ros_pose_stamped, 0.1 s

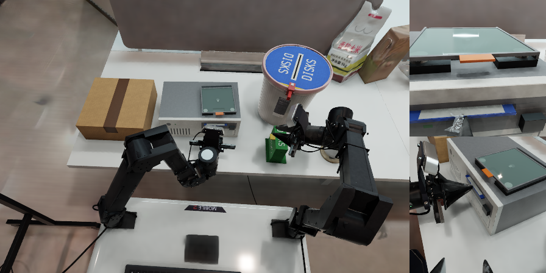R 268 -221 215, 38 83 -41, 91 -42 -1, 24. L 343 -22 95, 99 -9 -5, -9 -100 1, 0. Camera -186 -9 864, 54 3 -84, 6 -100 1
right_pose: {position: {x: 0.2675, y: -0.2209, z: 0.2150}, orientation: {x: -0.709, y: -0.450, z: -0.456, w: 0.295}}
right_gripper: {position: 0.0238}
left_pose: {position: {x: 0.3435, y: -0.0219, z: 0.0950}, orientation: {x: 0.724, y: -0.028, z: 0.689, w: 0.034}}
left_gripper: {position: 0.0000}

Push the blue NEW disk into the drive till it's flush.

right_pose: {position: {x: 0.2675, y: -0.2209, z: 0.2149}, orientation: {x: -0.709, y: -0.450, z: -0.456, w: 0.295}}
left_pose: {position: {x: 0.3529, y: -0.0224, z: 0.0940}, orientation: {x: 0.724, y: -0.031, z: 0.689, w: 0.032}}
